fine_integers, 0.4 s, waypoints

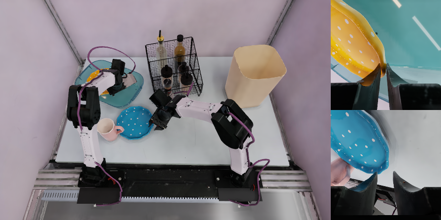R 241 75 65, 20 40 -89, -42 -79 -45, 27. L 462 321 56, 40 26 -88, -73 -48 -48, 8. Camera -198 -23 943, 52 4 -86, 1 -100 -4
24115,7509,6518,-26081,6386,-1356,2663,46181,32099,5610,-23576,12787,-3292,805

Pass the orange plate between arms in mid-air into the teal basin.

24115,7508,6518,-26081,6386,-1356,2558,45519,32294,3197,-23860,12842,-2971,0
